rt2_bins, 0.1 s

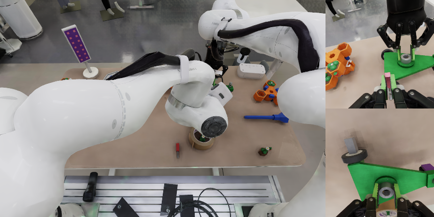R 572 -221 92, -37 2 -93, -26 -96 9, 30. L 488 -156 138, 84 -8 -53, -11 -99 -2, 10. Camera -10 -1 721, 56 2 -83, 0 -100 -2

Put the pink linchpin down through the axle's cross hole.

0 128 128 128 128 128 128 255 127 127 127 129 125 125 255
